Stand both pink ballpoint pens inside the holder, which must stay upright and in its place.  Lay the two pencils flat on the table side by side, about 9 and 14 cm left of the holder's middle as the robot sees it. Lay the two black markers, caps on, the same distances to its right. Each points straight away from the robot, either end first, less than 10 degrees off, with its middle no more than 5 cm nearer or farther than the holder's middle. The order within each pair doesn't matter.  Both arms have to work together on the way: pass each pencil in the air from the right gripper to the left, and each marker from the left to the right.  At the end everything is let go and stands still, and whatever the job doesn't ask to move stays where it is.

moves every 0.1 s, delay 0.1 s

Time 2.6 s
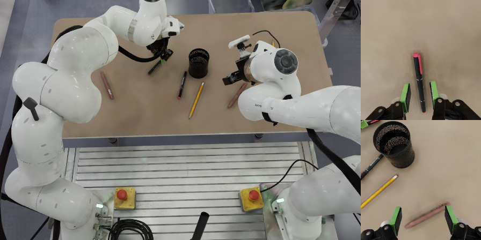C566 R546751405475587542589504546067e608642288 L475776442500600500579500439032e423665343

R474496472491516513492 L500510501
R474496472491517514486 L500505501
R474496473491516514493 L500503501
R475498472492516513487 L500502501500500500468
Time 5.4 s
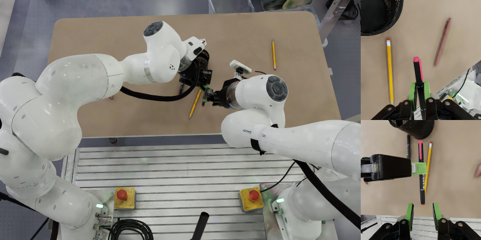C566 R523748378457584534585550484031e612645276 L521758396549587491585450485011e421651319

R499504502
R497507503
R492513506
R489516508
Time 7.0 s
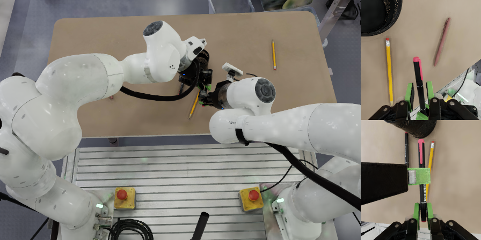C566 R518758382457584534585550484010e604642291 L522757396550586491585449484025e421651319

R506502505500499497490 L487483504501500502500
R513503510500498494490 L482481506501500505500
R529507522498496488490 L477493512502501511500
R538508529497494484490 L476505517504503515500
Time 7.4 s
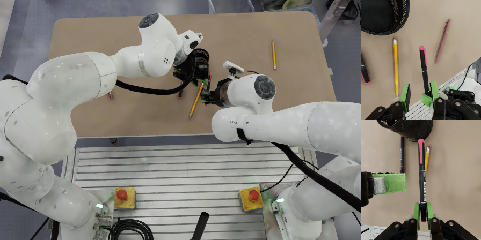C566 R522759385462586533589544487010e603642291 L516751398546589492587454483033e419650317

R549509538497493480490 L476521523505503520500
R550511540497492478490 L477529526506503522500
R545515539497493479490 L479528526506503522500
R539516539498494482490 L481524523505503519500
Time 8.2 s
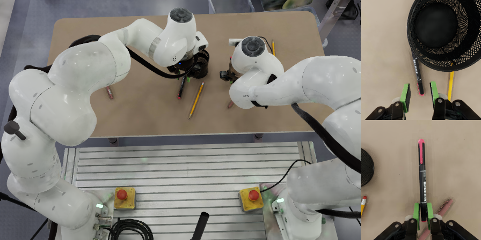C566 R550773414499597525600501502010e597644313 L500766413501600499596499473033e426656328

R499512506
R500505502
hold
hold
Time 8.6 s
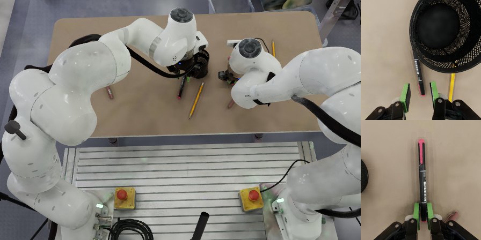C566 R550778417499597526600501502010e597646321 L499766413501600500596499473033e426657329

hold
hold
hold
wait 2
R500500500500500500522
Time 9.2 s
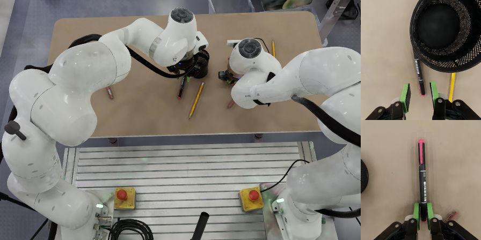C566 R550778417499597526600500502010e597646321 L499766413500600500596500474033e426656328

R500500500500500500522
R500500500500500500521 L500505500
R500500500500500500514 L500509500
R500494499500500500505 L501518501
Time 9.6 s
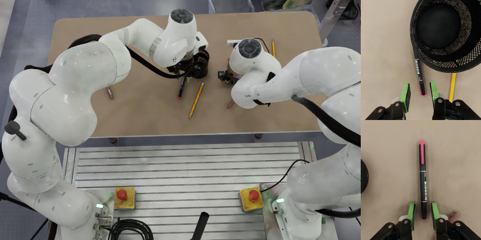C566 R550778417499597526600501502029e597646320 L499767413500600500596500474033e427657329

R500487498 L501523502500501500500
R495475489500501503500 L501525502
R489468480499501505500 L501523501
R478466464500501511500 L501515501
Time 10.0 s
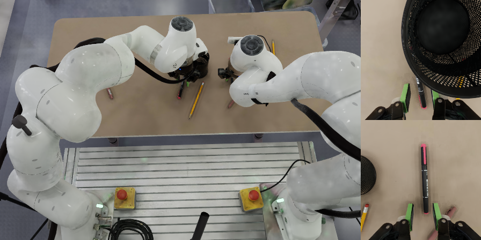C566 R548771415497596527600503501031e597645313 L499776413500600500596500473033e428659331

R471468455500503516500 L501510501
R466472448501503520500 L500504501
R465473447501503521500 L500502501
R465475451501502521500 L501502501500500500468
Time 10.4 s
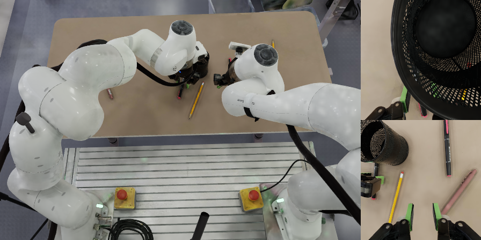C566 R536758397475593527596527496031e600643290 L499779413500600500596500473033e429660333

R469477454501502519500 L501501501500500500468
R479484468501502513500 L501501501500500500472
R487491479501501508500 L501501501500500500482
R495497493500501504500 L501496500500500500490
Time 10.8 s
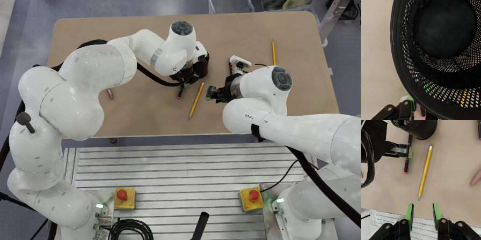C566 R525749380455585529587548494031e611645276 L499779413500600500596500473011e429660333

R498499498 L501490500500500500490
L500479498499499498490
L499472495498498496490
L499472489497496488490
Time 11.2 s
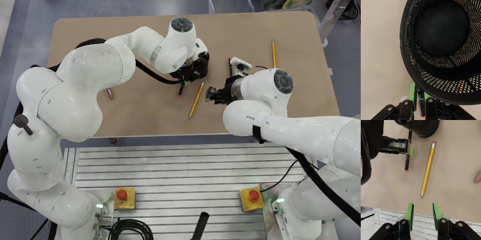C566 R524748379454584529586550493031e612645276 L500774413502600500597498474011e427658331

L500476484496494482490
L502483478495492477490
L506486474494491475490
L520487471495493478490
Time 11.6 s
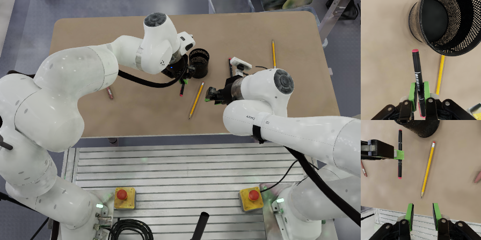C566 R524748379453584529586550493031e612645276 L501764407529596497595471485011e420652322

L529487471497495483490
Re495501496 L540486474498497490490
Re495501496 L539489477499498494490
L527492485
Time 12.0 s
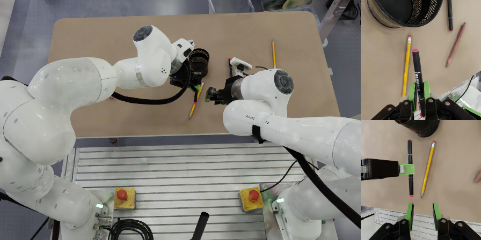C566 R524748379453584529586550493031e612645275 L514759396548587496587451493011e419649316

L519494491
L507498498
L503500500
hold
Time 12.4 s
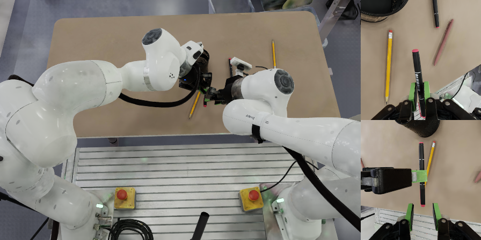C566 R524748379453583529586551493031e611645275 L521757393550587496586450494011e420649316

hold
hold
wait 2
R498504501
R496507503
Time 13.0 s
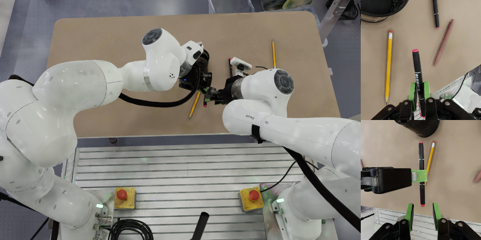C566 R524749379454584529586550493031e611645275 L521757393550587496586450494011e420649316

R492513505
R490516507
R490517507
R491515507
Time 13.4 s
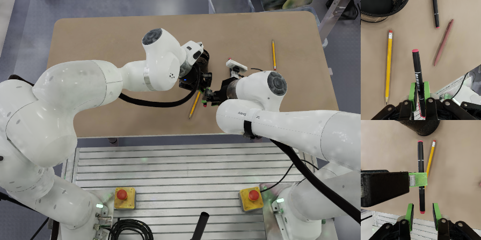C566 R521754380454584529586550493031e607643283 L521757393550587496586450494011e420649316

R493508504
R496504502
R499500501501499500468
R500499500501499500468
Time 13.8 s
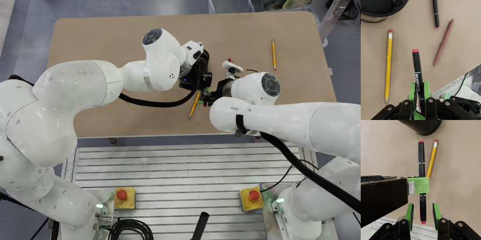C566 R519758382454584529586550493030e604642289 L521757393550587496586450494011e420649316

R500500500500500500471
R500500500500500500480
R500500500500500500489 L500500500500500499522
R500500500500500500490 L500500500500500499522
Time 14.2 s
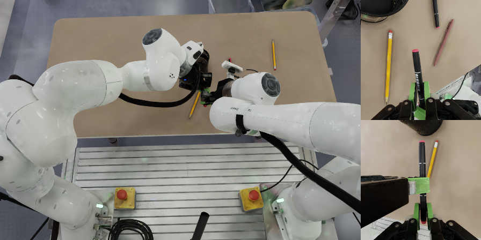C566 R519758382454584529586550494009e604642289 L521757393550587496586450494011e420649316

R500500500500500500490 L496494500500500500521
R500500500500500500490 L493488500500499500512
R505502506500500498490 L482481497503497500500
R509504511500499495490 L473480493505495500500
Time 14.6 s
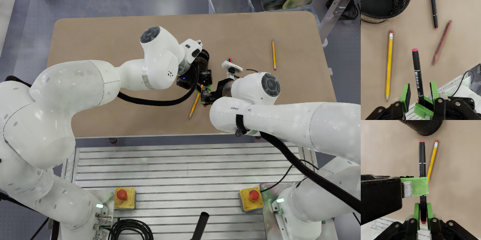C566 R519758382454584529587550494009e604642290 L519754394550586497586450494033e418648312

R519508524499498489490 L464492484511489499500
R523509532498498484490 L461504479515485499500
R529511540498498480490 L468513479514487499500
R517507526499498486490 L487506488506494499500
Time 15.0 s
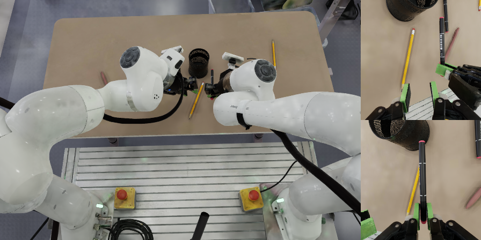C566 R527761393469591528594534497009e599642293 L505752387549585519587450500033e412644296

R518508527499498486490 L493503497504496499500
R513505516499498490490 L494503500503497500500
R518511528499500487490 L494503496
R515517532499498485490 L500498498
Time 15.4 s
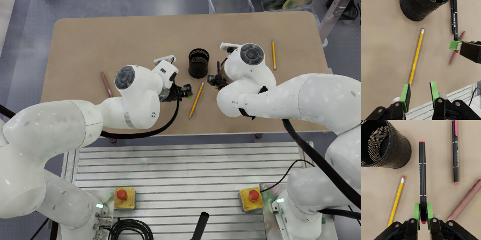C566 R535765404485595526599515500009e595643303 L502754385547584527587450502033e410644291

R511524533499499487490 L500498501
R504525530500500493490
R499520516
R499515510
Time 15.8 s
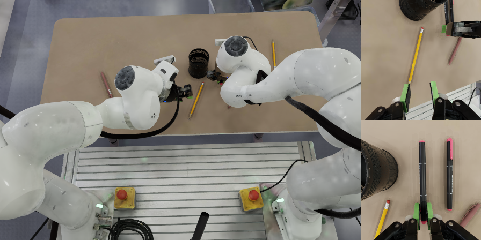C566 R538775415499597525600501502009e596647321 L502754385548584527587450502033e410644291

R499508505
R499505502
hold
hold
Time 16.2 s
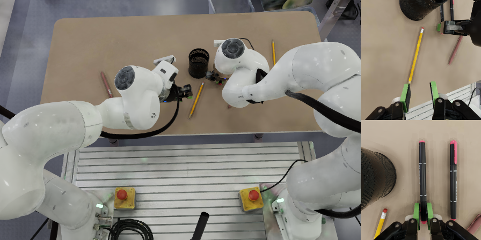C566 R537778417499597526600500502009e596648326 L502754385548584527587450502033e410644291

hold
hold
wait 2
R501500501500500500522 L494500500
R501500500500500500522 L489500500
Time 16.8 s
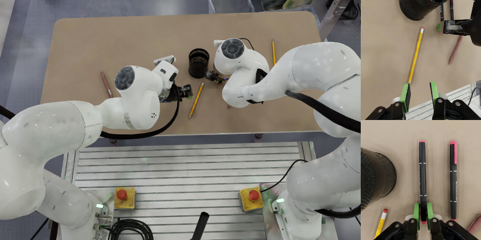C566 R537778417499597526600500501010e596648326 L502754385548584527587450502033e410644291

R500500500500500500522 L482499500
R500500500500500500514 L479499499
R500494499500500500506 L481499499
R500489498 L486500499
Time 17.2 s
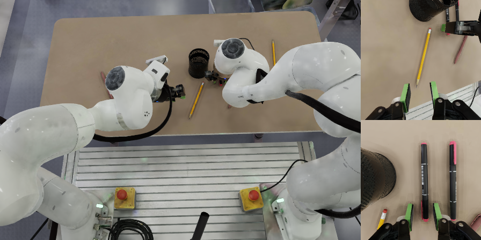C566 R537778417499596526600500501032e596648326 L494754385548584527587450502033e407644288

R494481492497502500500 L495499500
R488477487495505501500
R473478479491511502500
R464483472488516502500
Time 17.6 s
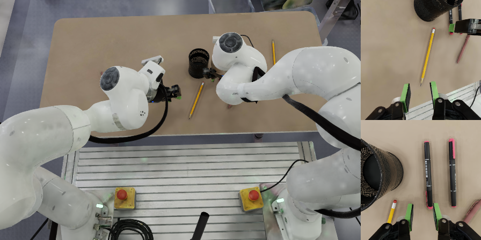C566 R534770414500597522600501495032e595647321 L492754384548583527587450502033e406644286

R456491469486517502500
R457495473486518503500
R470499481489513502500
R480499488493508502500
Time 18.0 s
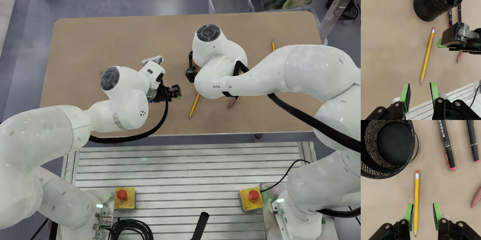C566 R518766401501600504595501470032e592647322 L492753384548583527586450502033e406644286

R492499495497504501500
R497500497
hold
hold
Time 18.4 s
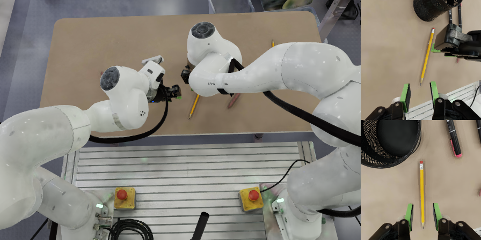C566 R514766399500600500594500465032e591648324 L492753384548583527586450502033e406644286

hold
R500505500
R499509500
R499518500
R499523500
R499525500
